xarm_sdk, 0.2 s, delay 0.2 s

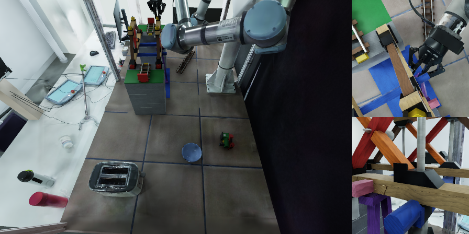R 549 -71 309, 83 53 -18, 54 -84 -1, 20. L 561 -64 544, -2 0 -100, -92 40 2, 24. Camera 384 1118 1019, 2 -57 -82, -100 -5 1
right.set_servo_cartesian([549.1, -71.2, 308.6, -178.3, -79.7, 31.1])
right.set_gripper_position(191)
left.set_servo_cartesian([560.8, -63.9, 544.0, 178.8, -0.7, -113.7])
left.set_gripper_position(234)

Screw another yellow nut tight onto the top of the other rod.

right.set_servo_cartesian([549.1, -71.2, 308.7, -178.3, -79.7, 31.0])
right.set_gripper_position(0)
left.set_servo_cartesian([561.2, -63.5, 543.9, 179.1, -1.1, -136.1])
left.set_gripper_position(4)
